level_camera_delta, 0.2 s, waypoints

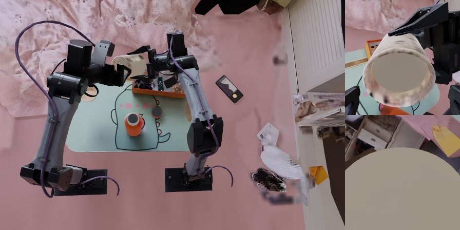R -31 875 390, -95 31 -2, 17 47 -87, 78. L -78 820 349, 57 68 46, 82 -46 -33, 88. Camera 1164, 13 96 23, 99 -13 0

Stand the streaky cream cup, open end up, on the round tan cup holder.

R500500500500500500459 L508514515501498501501
